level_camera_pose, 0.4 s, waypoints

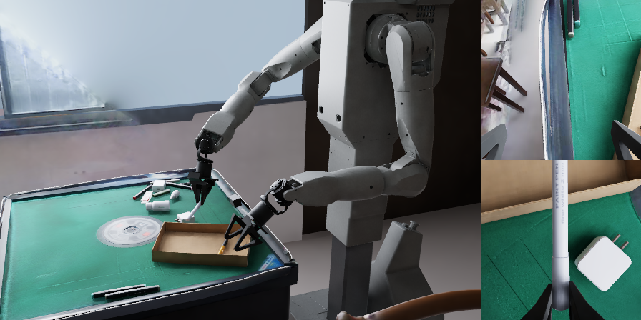R -147 801 1747, -11 91 -39, -96 0 28, 14. L -22 755 1365, -72 62 -31, -31 12 94, 89. Base. Camera 882, 0 34 94, 100 0 0
R463700687489591461404500528014 L495689591428562469469512594089 B500500500

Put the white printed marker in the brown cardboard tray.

R475701654491591459402500522000
